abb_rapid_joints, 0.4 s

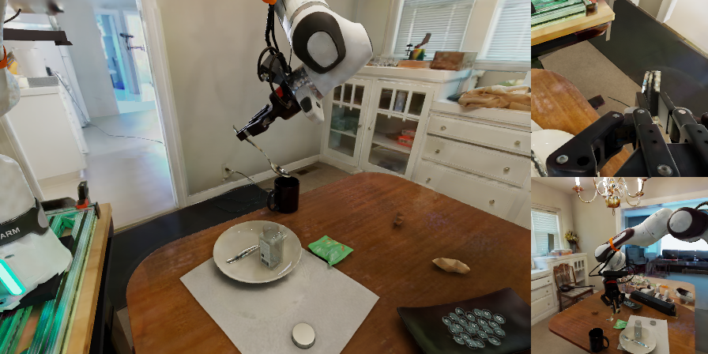R joints -13 30 12 -94 21 81 22, 483 98 277, -65 46 -60, 51 85 9, 16. Camera 285 -527 485, 34 82 -46, 92 -39 -2
MoveAbsJ [-12.9,30.2,12.1,-94.3,21.3,80.6,22.2], vmax, fine, tool0;
g_MoveTo 16.5;

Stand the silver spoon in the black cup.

MoveAbsJ [-13.3,43.4,13.0,-75.1,30.4,68.5,35.2], vmax, fine, tool0;
g_MoveTo 0.0;
